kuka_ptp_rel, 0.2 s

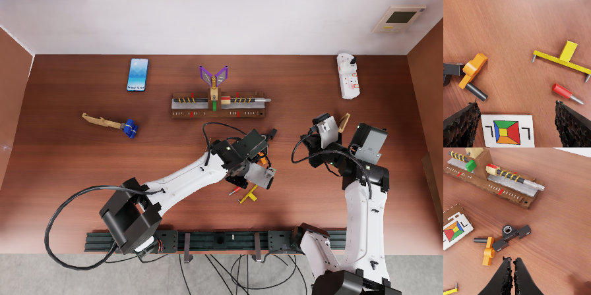R joints -20 65 50 -40 -39 -36, 296 -241 211, 63 44 -64, 52 -85 -8, 0. L joints -53 103 74 -44 10 63, 219 -81 112, 4 -34 -94, -89 41 -19, 60. Camera 38 5 903, 31 0 -95, 0 -100 0

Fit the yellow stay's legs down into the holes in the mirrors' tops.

L: PTP_REL {A1 -2.12, A2 2.28, A3 3.36, A4 -6.15, A5 0.86, A6 4.06}
L: GRIP(60.9)
